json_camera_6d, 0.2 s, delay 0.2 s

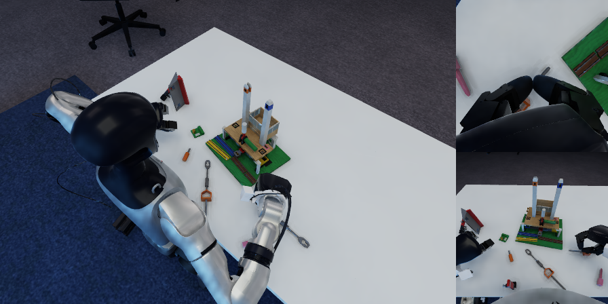R 87 132 807, -27 47 84, 7 -86 51, 0, tips -11 82 124, -10 90 123, -49 43 59. L -198 -84 969, 43 17 89, 89 5 -45, 0, tips 4 78 122, 5 84 127, 46 40 57. Camera 794, 0 -58 -81
{"right": {"position": [0.087, 0.132, 0.807], "rotation": [-0.961, -0.196, -0.196, 0.072, -0.859, 0.507], "gripper": 0.000, "thumb": [-0.011, 0.082, 0.124], "index": [-0.010, 0.090, 0.123], "middle": [-0.049, 0.043, 0.059]}, "left": {"position": [-0.198, -0.084, 0.969], "rotation": [0.123, -0.984, 0.130, 0.894, 0.053, -0.445], "gripper": 0.000, "thumb": [0.004, 0.078, 0.122], "index": [0.005, 0.084, 0.127], "middle": [0.046, 0.040, 0.057]}}

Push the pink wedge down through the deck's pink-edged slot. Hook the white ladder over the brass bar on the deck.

{"right": {"position": [0.080, 0.158, 0.792], "rotation": [-0.991, -0.047, -0.129, -0.029, -0.845, 0.535], "gripper": 0.000, "thumb": [-0.011, 0.082, 0.124], "index": [-0.010, 0.091, 0.123], "middle": [-0.049, 0.043, 0.059]}, "left": {"position": [-0.253, -0.096, 0.988], "rotation": [0.095, -0.985, 0.144, 0.957, 0.051, -0.287], "gripper": 0.000, "thumb": [0.004, 0.078, 0.122], "index": [0.005, 0.084, 0.127], "middle": [0.046, 0.040, 0.057]}}
